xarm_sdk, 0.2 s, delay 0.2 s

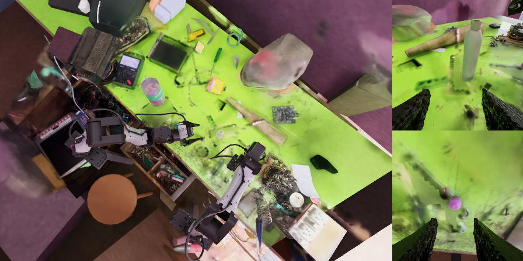R 334 -315 356, -2 1 -100, -2 -100 -1, 45. L 368 -79 355, 69 -68 -24, -70 -72 2, 62. Camera 198 -189 1506, 15 11 -98, 58 -82 0
right.set_servo_cartesian([334.4, -315.2, 355.9, -179.6, 1.0, -1.4])
right.set_gripper_position(406)
left.set_servo_cartesian([368.4, -78.9, 354.6, 174.5, -75.8, -38.9])
left.set_gripper_position(560)

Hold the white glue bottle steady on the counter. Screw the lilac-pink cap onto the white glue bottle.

right.set_servo_cartesian([335.7, -315.4, 356.9, -179.6, 0.8, -1.3])
right.set_gripper_position(402)
left.set_servo_cartesian([368.1, -98.6, 353.9, 176.0, -83.3, -43.7])
left.set_gripper_position(564)
